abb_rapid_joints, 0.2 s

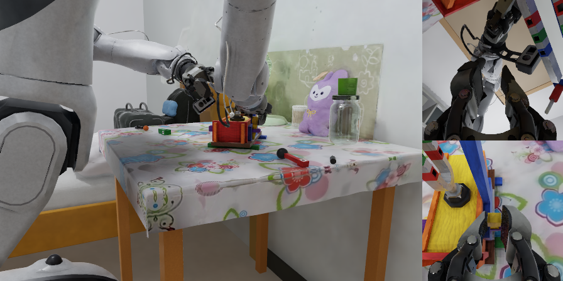R joints -13 -49 -30 -90 -10 10 -16, 466 -44 92, 58 69 -43, 75 -66 -5, 17. L joints 66 -51 -49 -92 -74 38 -31, 372 32 171, 15 -95 -28, 85 -2 52, 19. Camera -22 -813 207, 41 89 -20, 91 -42 0
T_ROB_R: MoveAbsJ [-12.7,-49.3,-30.1,-90.4,-10.3,9.8,-16.4], vmax, fine, tool0;
T_ROB_R: g_MoveTo 17.3;
T_ROB_L: MoveAbsJ [65.9,-51.4,-49.2,-92.3,-74.1,37.5,-31.2], vmax, fine, tool0;
T_ROB_L: g_MoveTo 19.1;

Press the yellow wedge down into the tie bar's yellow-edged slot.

T_ROB_R: MoveAbsJ [-12.6,-48.8,-30.3,-90.7,-10.5,9.7,-16.8], vmax, fine, tool0;
T_ROB_R: g_MoveTo 3.3;
